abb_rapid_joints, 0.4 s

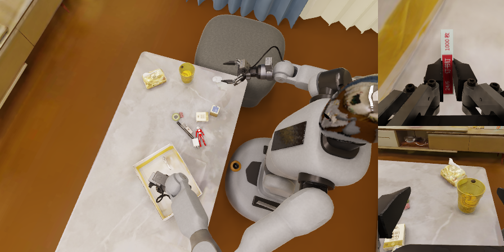R joints -112 66 58 125 32 -6 -16, 381 -352 264, 95 14 -28, 14 -99 -1, 98. L joints -16 -44 88 -89 -113 21 -35, 540 257 51, 40 0 -92, -17 -98 -7, 13. Camera 361 324 1360, 8 -30 -95, -96 -29 1
T_ROB_R: MoveAbsJ [-112.4,65.9,57.8,124.9,31.7,-6.1,-15.6], vmax, fine, tool0;
T_ROB_R: g_MoveTo 98.4;
T_ROB_L: MoveAbsJ [-16.1,-43.8,87.7,-89.3,-112.6,20.7,-35.5], vmax, fine, tool0;
T_ROB_L: g_MoveTo 13.0;

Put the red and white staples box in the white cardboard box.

T_ROB_L: MoveAbsJ [-14.9,-44.8,87.7,-87.1,-112.1,19.5,-34.6], vmax, fine, tool0;
T_ROB_L: g_MoveTo 0.0;
